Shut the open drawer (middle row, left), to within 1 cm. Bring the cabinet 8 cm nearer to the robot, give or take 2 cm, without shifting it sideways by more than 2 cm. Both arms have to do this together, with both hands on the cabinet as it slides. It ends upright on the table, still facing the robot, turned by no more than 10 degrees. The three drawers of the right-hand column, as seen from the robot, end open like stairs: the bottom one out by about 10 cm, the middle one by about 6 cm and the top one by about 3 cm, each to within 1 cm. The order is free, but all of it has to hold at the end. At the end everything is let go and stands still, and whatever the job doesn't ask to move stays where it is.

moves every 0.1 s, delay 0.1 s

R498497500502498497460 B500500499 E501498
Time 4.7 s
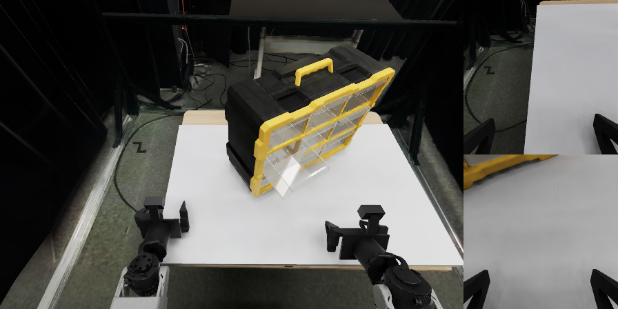C554 R575652306497560580600503501089e573637155 L454657322498540592600500502089e462642164 E500553

R498496499504496493460
R494490498508492486460
R491485497511489480467
R489483496513486478484
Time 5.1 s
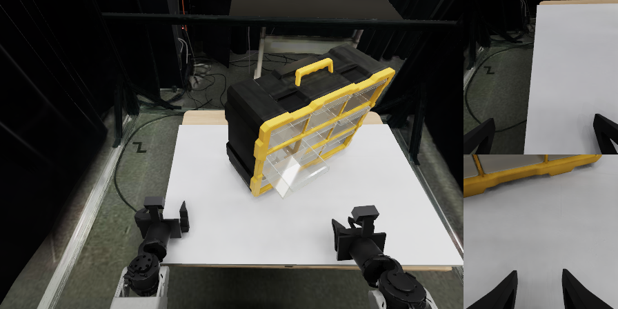C554 R571648307497552585599490509033e581635153 L454657322498540592600500502089e462642164 E500553

R490483497514486477500
R490485497514486476500
R489485497514486476500
R490486498514485476500e560481510
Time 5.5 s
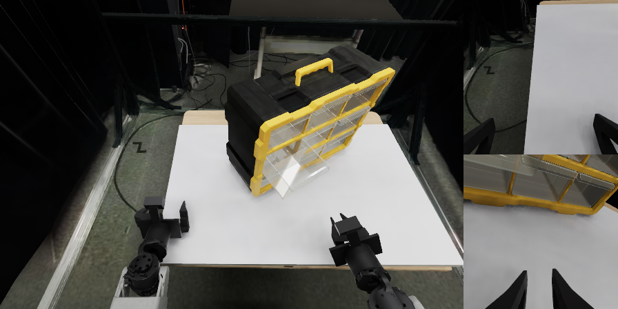C554 R566640306494535593588457522022e601629152 L454657322498540592600500502089e462642164 E500553

R490487498514485476500e560480515
R490486498516484474500e560479519
R488485498518483472500e560477524
R487485498518482471500e559476528
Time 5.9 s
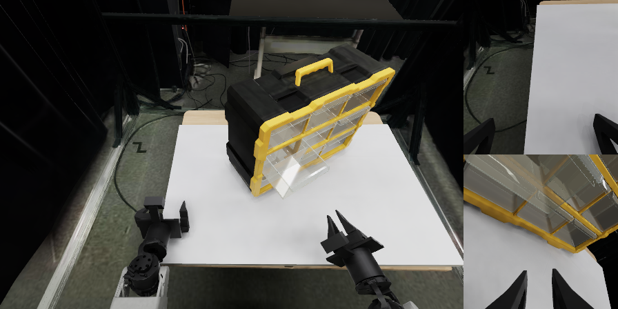C554 R561633305484519597566429525022e621622157 L454657322498540592600500502089e462642164 E500553

R487485499518482471500e558475533
R487483500519482471500e555474536
R486482500519481470500e553473539
R487484499518482472500e548472539
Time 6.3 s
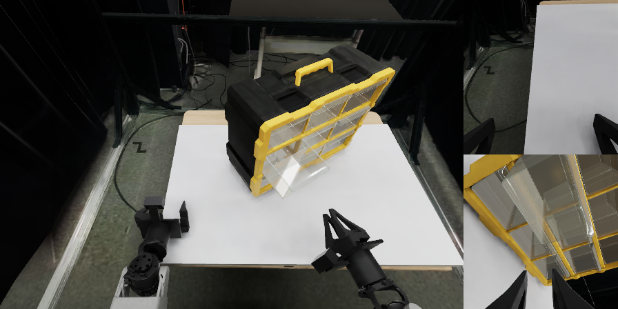C554 R556627304468507594534408518022e639614166 L454657322498540592600500502089e462642164 E500553

R488484500518483473500e543473538
R491489500513487480500e531479529
R495493501508492487500
R499498501503497494500
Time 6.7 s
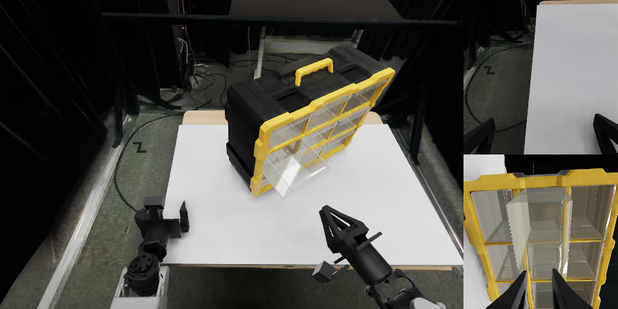C554 R551621304451500587503400502022e653606178 L454657322498540592600500502089e462642164 E500553

hold
R501502501
R502502501
R502502501
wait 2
R498501507
R495502513
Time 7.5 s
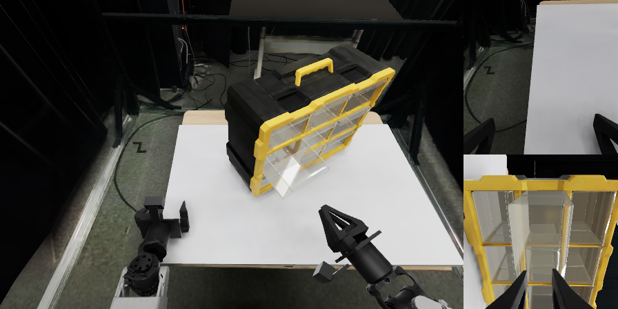C554 R551621304449501586500400501022e654606180 L454657322498540592600500502089e462642164 E500553

R492502523
R494499521
R492499525
R494500519
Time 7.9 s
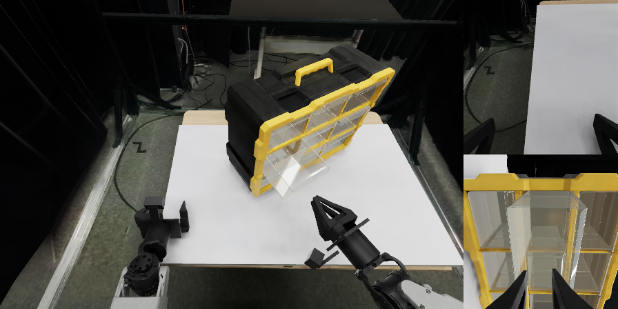C554 R548622311449501586500400501022e650613185 L454657322498540592600500502089e462642164 E500553

R490500524
R486498530
R482497534
R484494536
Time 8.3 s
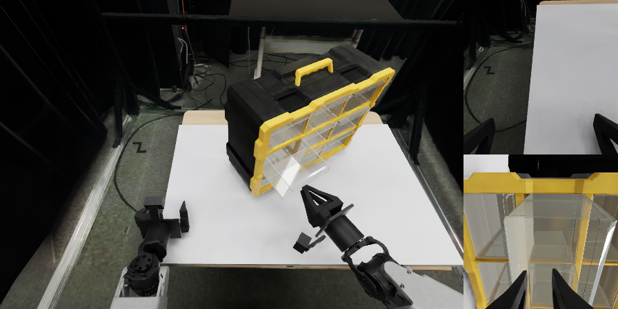C554 R543624319449502586499400502022e644621192 L454657322498540592600500502089e462642164 E500553

R484495534
R484495534
R487496530
R489496525
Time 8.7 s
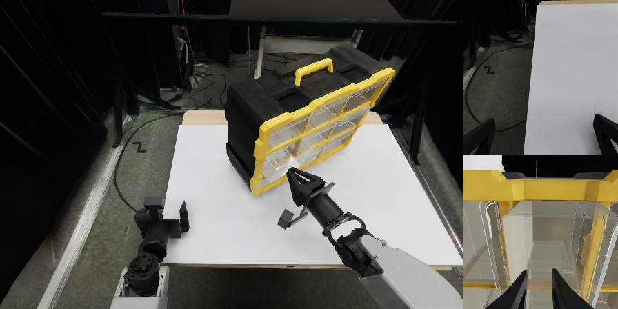C554 R536623332449501586499400501022e636631202 L454657322498540592600500502089e462642164 E500553

R493497518
R494498514
R496499510
R497499507
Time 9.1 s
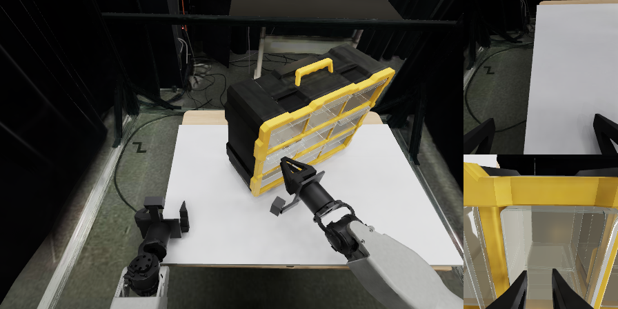C554 R533623338449501586500400501022e631634208 L454657322498540592600500502089e462642164 E500553

R500500503
R500500502
hold
hold
R506500497 L503499501501501500460
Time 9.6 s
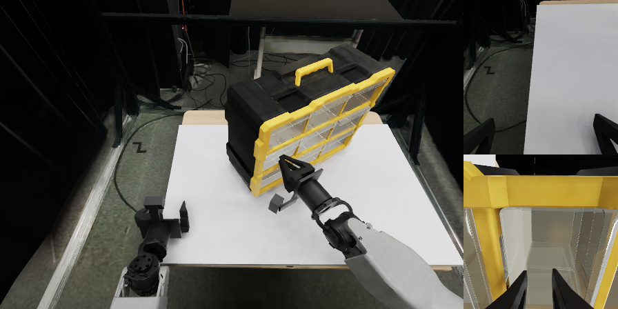C554 R532623339449501586500400501022e630635209 L454657322498540592600500502089e462642164 E500553

R511500492 L506498502501503500460
R523501483 L514495503502506499460
R532503475499500501500 L520494505503508499460
R543508485494498504500 L522493506504509499462
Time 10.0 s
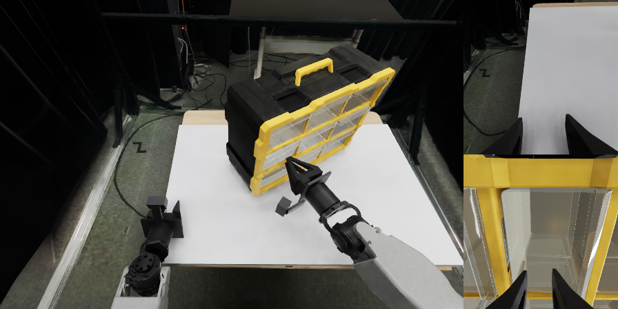C554 R539622336450500587500400500022e634631205 L457656323503538593600499497030e460642164 E500553

R549513497490496507500 L523492507504509498478
R558513515487494511500 L522492507504509498500
R563515527484493514500 L523492507504510499500
R565516533482493515500 L523492507504510499500
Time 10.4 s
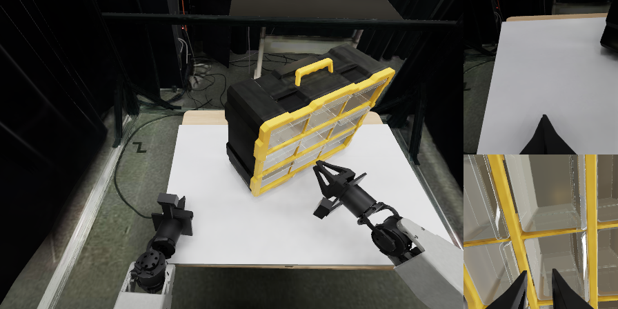C554 R558625337443504582516402516022e647620200 L467653325516532593599497484000e456643166 E500553

R565515533482493515500 L522492507505510499500
R565512534483493515500 L523492507505510499500
R567511535483493515500 L523493507504510499500
R568509537484493515500 L523492507504510499500
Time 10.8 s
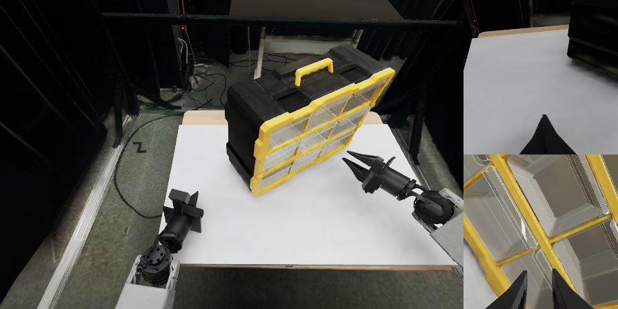C554 R583632349432511572534417544022e654613207 L477650327530526592595497470000e452644169 E500553

R562507535486495513500 L522491507504509498500
R542503525491497508500 L513495505503505499500
R538502529492495507500 L513495505503506499500
R540504534490491510500 L519494505503508499500
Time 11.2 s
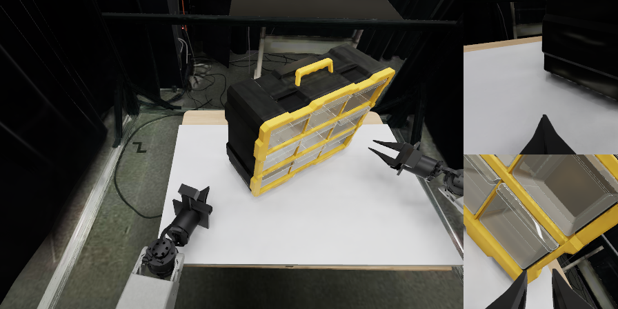C554 R605635361425512565542433561022e656610219 L484648330540521589591497460000e449645174 E500553

R538508549490488507500e475515569 L523492507504510499500
R535505562493485505500e462516590 L523490508505510499500
R517503568496484503500e453516600 L522492508505509499500
R503504573497483502500e444512609 L522492508504509499500
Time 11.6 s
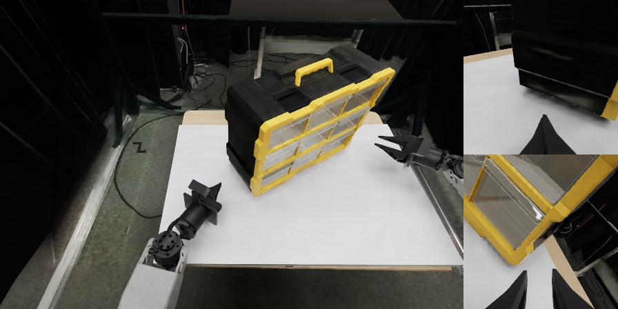C554 R614639369419515557539440570022e653612230 L494645332552515584585498448000e446647179 E500553

R485504573497485502500e441512604 L522492507504509498500
R470502573498488502500e439510599 L521491507504509499500
R465500566499490502500e444507587 L514495506503506499500
R462497557500492501500e450504574 L509496504502504499500
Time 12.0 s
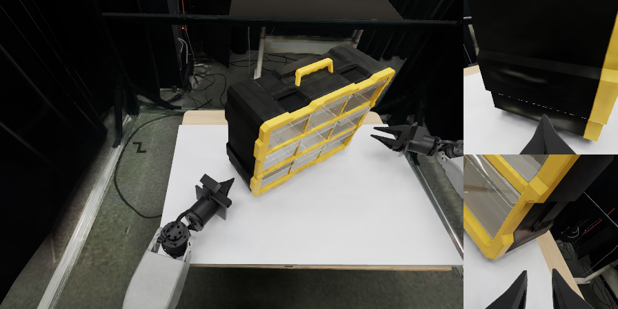C554 R614641380415515551534442574022e644615246 L503642334562510578578499438000e445648186 E500553

R467495544500494501500e461501556 L504498502
R475494530500496501500e473500538
R486493515e487499519
R496498503
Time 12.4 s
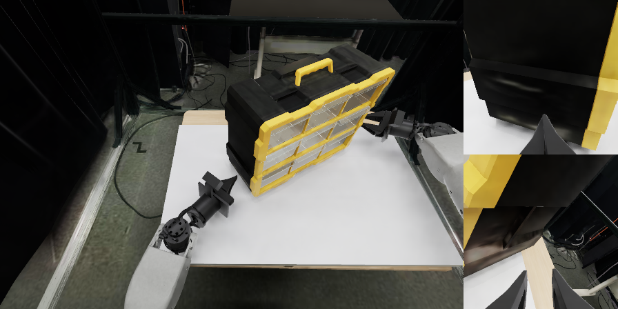C554 R604639393412513546531443576022e633617262 L504641335564509576577499436000e444649188 E500553

R504503499
R504503499
R503501499
hold
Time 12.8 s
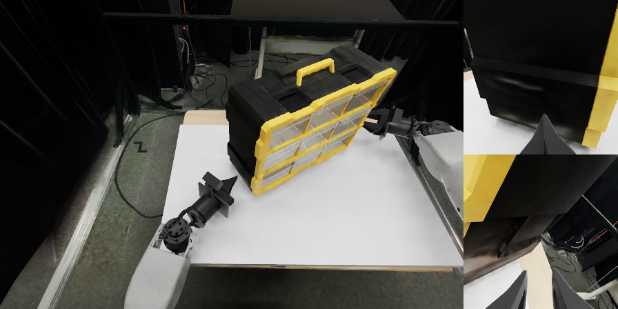C554 R604639394412513545531443576022e632617263 L504641335564509576577499436000e444649188 E500553

hold
hold
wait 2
R496500498 L503500503
R493500496 L506500506
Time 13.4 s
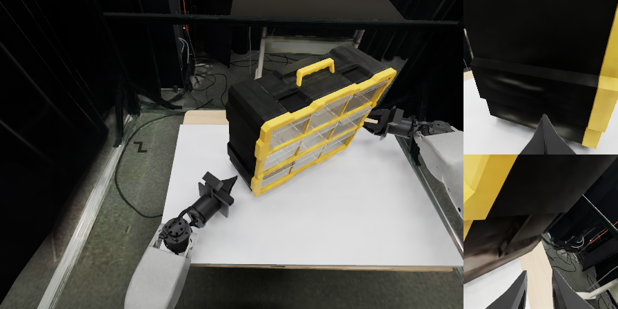C554 R604639393412514545530443576022e633617262 L504641335564509576576499436000e444649189 E500553

R489502491 L512499511
R484500489 L515499515
R484501487 L518499514
R485502488 L517498512
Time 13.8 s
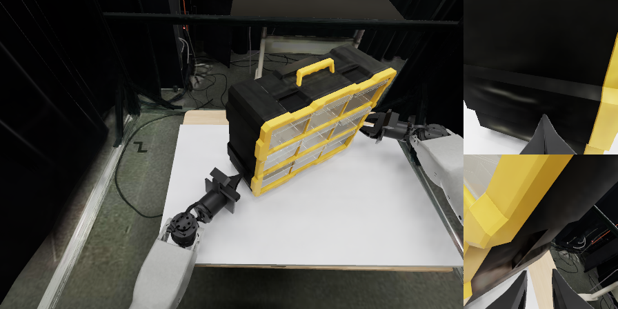C554 R599640390412514545530443576022e634618258 L509642338565509575576499434000e446650192 E500553

R487501490e499509487 L514499506
R483499488e498509488 L518499500
R480501483 L518499486
R476501478501496501500 L518499476499503499500
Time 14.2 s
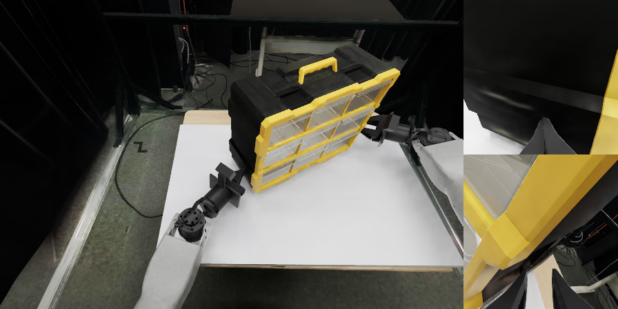C554 R600640388415516550534443575022e636620252 L511641342562509578578501438000e449651194 E500553

R476501469501494500500 L519500468499504499500
R477501465500494501500 L520501462499505498500
R477501463500493501500 L521500460499506498500
R477501463501493501500 L521501460499506498500
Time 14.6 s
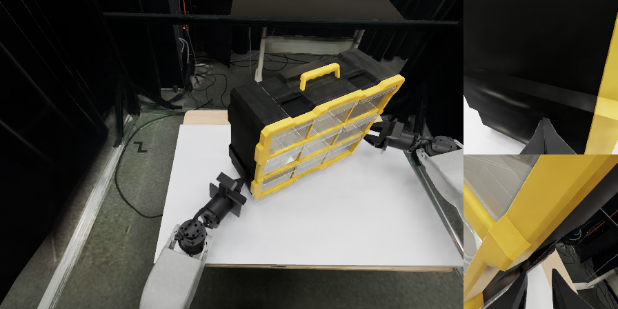C554 R601640380416516552535443574021e640620243 L511642334560510579580502440000e448649187 E500553

R476501463501493501500 L521501462499506498500
R476502462501493501500 L520500463499505498500
R475502466500493501500 L520500467499505499500
R474501469500493501500e500505481 L519500471499505498500
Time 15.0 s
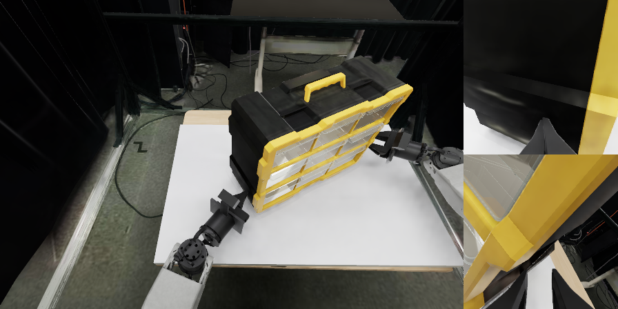C554 R601640371416516552535443574021e645620234 L512642323560509579580502439000e447646177 E500553

R474501475500492501500e497507487 L519501477498506498500
R473502479501492502500 L518499483499505498500
R473501484501492502500 L517499487499505498500
R473501485501492501500 L517500489499505498500
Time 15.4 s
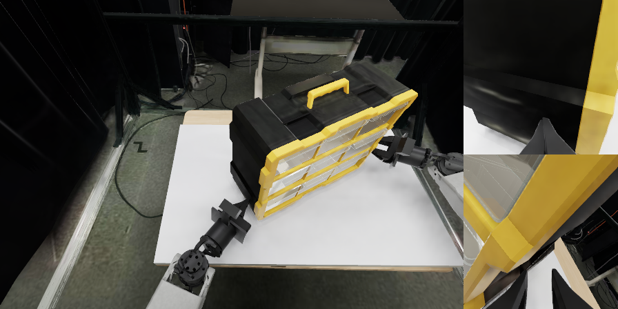C554 R602640367416516552536443574021e646620230 L513642319560509579579502439000e446644173 E500553

R472501486501492501500 L516499490499505498500
R472501486501492501500 L516499490499505498500
R473501486501492501500 L517499490499505498500
R472501486501492501500 L517499490499505498500
R472501486501492501500 L517499490499505498500
R472501486501492501500 L517499490499505498500
R471501486500492501500 L515499490499505498500
R470501486501492501500 L514499490499505498500
R467501486501492501500 L511499490499505498500
R464501486501492501500 L509499491499505498500
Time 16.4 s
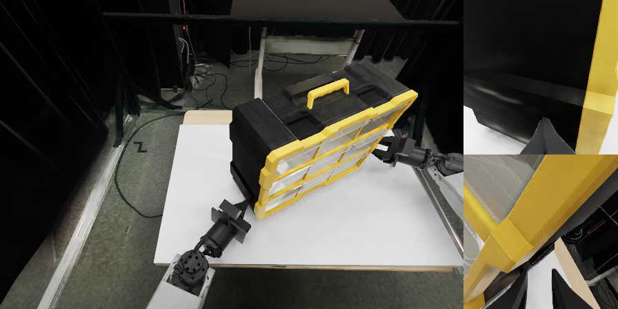C554 R602640367416516553535443574021e646620229 L513642318561509579579502439000e446644172 E500553

R464501486500492502500 L508499492499505499500
R465501486500492502500 L508499493499504499500
R467501486501492502500 L510499493499504499500
R468501486501492502500 L510499493499504499500
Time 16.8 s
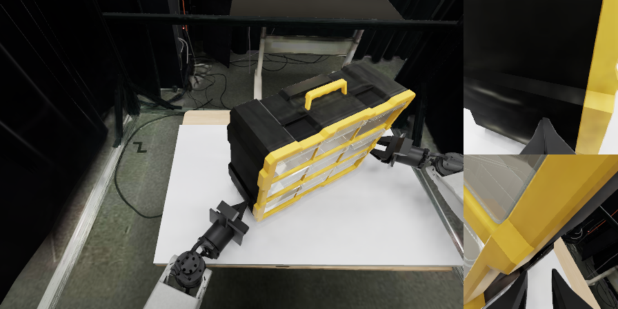C554 R600640367417517553535443574021e646620229 L512642318562509578578501438000e445644172 E500553

R469501486501492502500 L511499493499504499500
R469501485501492502500 L511499493499504498500
R469501485501492502500 L511499493499504498500
R469501485501492502500 L512499493499504498500
R470501485500492502500 L512499494499503499500
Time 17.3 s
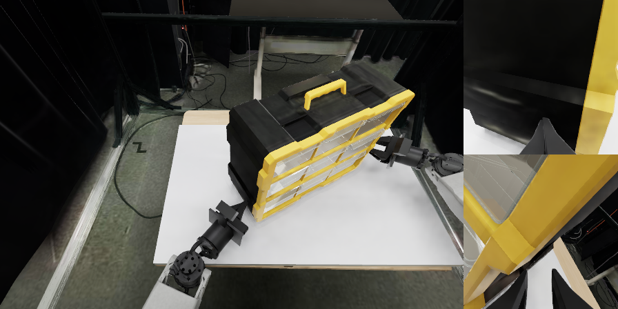C554 R600640367417516553536443574021e646620229 L512642317562510578578501438000e444644172 E500553

R470501486500492502500 L512499494500503499500
R474501487501492502500 L509499493500504499500
R478501489501492502500 L506499493499504498500
R490501493501492501500 L500499493499504499500
R501501498500494501500 L493500494499504499500
R513501503500497501500 L488498496500503499500
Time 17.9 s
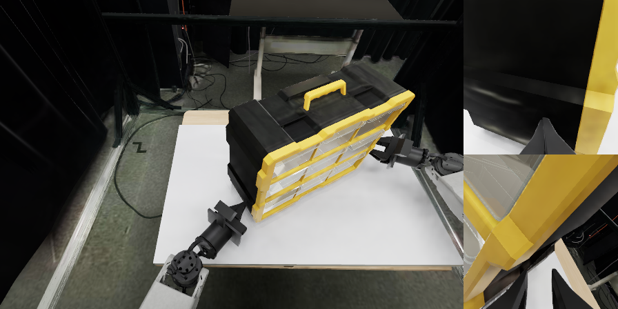C554 R599640366414515549533443575021e645620230 L511642317564509576576500435000e443643172 E500553

R524501509 L482499497
R531499501505503498500 L481500495500500501500
R532494492510506495500 L485499491
R526493468517508491500e509501451 L489498488
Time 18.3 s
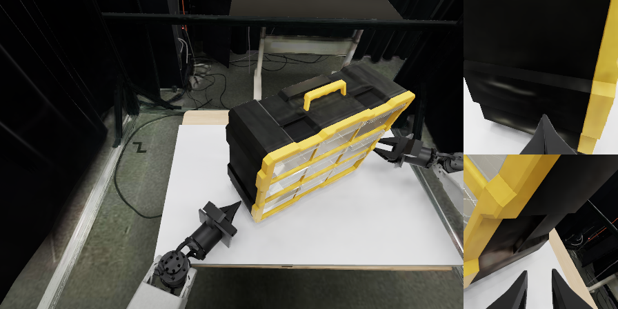C554 R607639366414513550533439572021e646620231 L506641315566509574575499434000e439642170 E500553

R524497451522510487500e502507431 L490497486
R508498445526513484500e485520418 L491497485
R494498439531516479500e467532408 L490497485
R474500439534520475500e444545402 L490497485
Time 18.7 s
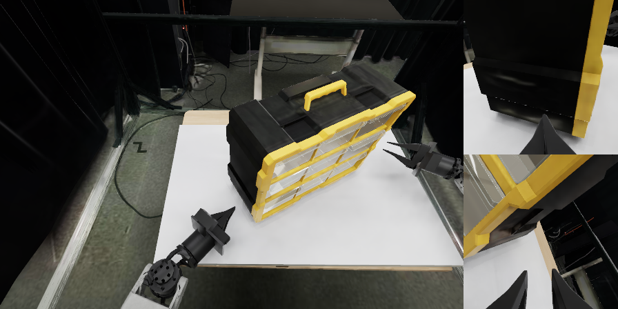C554 R615637359421513560530423556021e647620218 L502640310566509574575499433000e436639165 E500553

R458499439538524471500e424551398 L490497485
R448497440539527468500e411551398 L491497486
R441494441540528467500e401548401 L491497486
R447490448537526470500e409538414 L493498489
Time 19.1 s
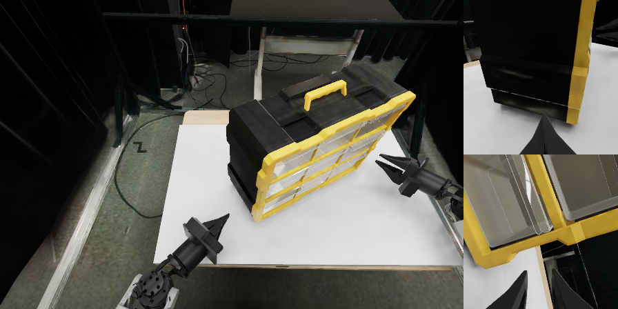C554 R606640350432512573520408534021e636630201 L498638305567509574574499433000e434635160 E500553

R455486455533523474500e419529426 L495499492
R468482464527518480500e437520443 L498499496
R477484473519512487500e455512460 L499499498
R487490483510507494500e473506477
